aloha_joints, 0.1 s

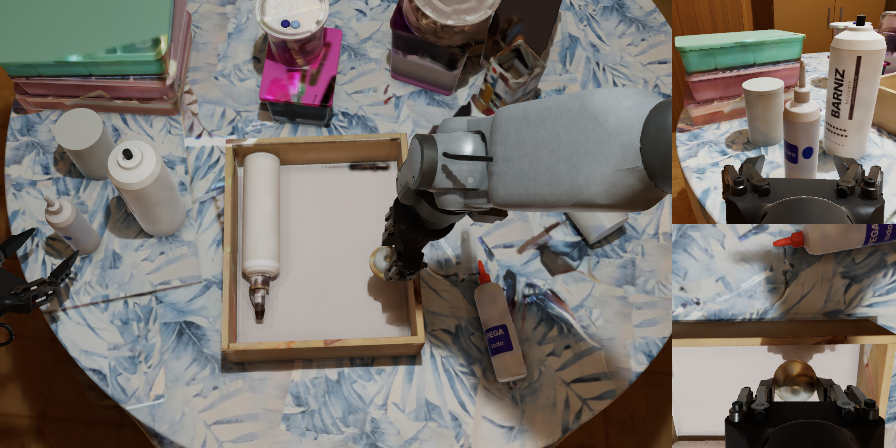R joints 53 73 -126 96 -99 16 22, 440 -88 100, 1 21 -98, -100 1 0, 46. L joints 72 -46 -37 -76 -28 -1 42, 503 398 81, 80 -47 -37, -50 -86 1, 80. Camera 111 2 1066, 38 -2 -93, -5 -100 0
[1.253, -0.805, -0.648, -1.334, -0.489, -0.011, 0.729, 0.89, 0.929, 1.266, -2.206, 1.682, -1.723, 0.275, 0.378, 0.52]

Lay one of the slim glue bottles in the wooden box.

[1.172, -0.833, -0.590, -1.287, -0.459, -0.007, 0.711, 0.88, 0.845, 1.281, -2.210, 1.638, -1.732, 0.255, 0.340, 0.01]
